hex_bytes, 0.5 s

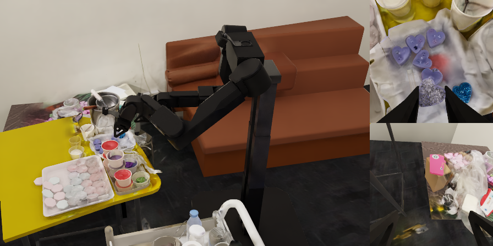R -259 1274 1942, -83 56 2, -7 -13 99, 99. L -309 1144 1593, -47 88 -4, -6 1 100, 34. Base. Camera 1216, 0 56 83, 100 0 0

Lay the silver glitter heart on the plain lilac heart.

80080080080080080002484F7F587E80181F7FFC3D800800800
